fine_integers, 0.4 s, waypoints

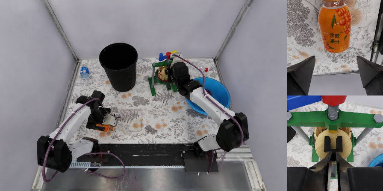R 403 -139 251, 90 17 -40, 19 -98 2, 10. L 157 294 101, -1 -5 -100, -98 19 0, 80. Camera -177 8 961, 51 1 -86, 1 -100 -1
40311,-13863,25104,-25405,-2678,-16726,989,15662,29419,10064,19777,-23947,473,7982

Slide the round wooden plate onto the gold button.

41672,-13452,25682,-25108,-2535,-16983,0,15653,29419,10059,19778,-23944,471,8028
